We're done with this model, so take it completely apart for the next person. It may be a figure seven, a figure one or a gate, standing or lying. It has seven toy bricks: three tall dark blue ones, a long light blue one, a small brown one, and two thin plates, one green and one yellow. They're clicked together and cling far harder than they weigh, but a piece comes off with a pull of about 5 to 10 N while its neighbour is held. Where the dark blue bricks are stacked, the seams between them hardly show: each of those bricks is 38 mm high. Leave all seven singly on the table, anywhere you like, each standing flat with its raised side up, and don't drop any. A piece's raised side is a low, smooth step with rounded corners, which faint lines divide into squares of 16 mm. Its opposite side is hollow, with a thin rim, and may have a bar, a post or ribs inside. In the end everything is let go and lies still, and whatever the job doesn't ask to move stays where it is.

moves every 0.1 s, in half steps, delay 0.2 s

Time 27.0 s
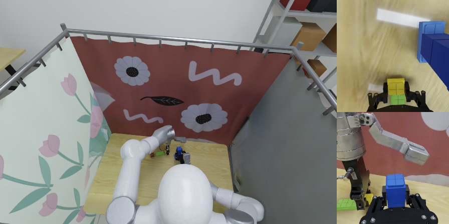C551 R527778384478516596598501522031e608739285 L506803393499600500523501403030e466697338

R500500500500500500516 L500506500500500500516
R500500500500500500512 L500502500500500500512
hold
hold
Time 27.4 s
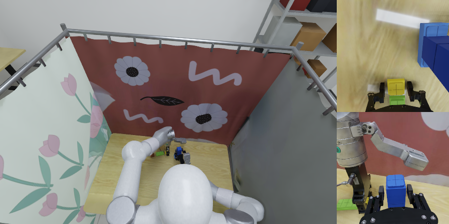C551 R527778384478516596598501522044e608739285 L506805392499600500523500403043e467699337

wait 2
R500520500 L500476500
R500540500 L500452500
R496542498 L504414504
R494532498 L508392502
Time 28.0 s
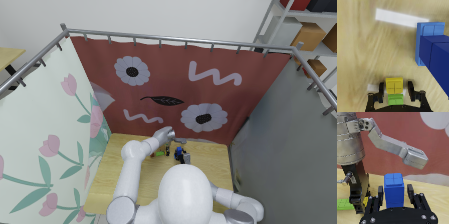C551 R528782385479515597598500521045e608739285 L506801392499600500522500403045e465695338

R494518498 L524376497
R496508498 L534374492
R496500500 L557396483e504448498
R496500500 L571420478e520466497
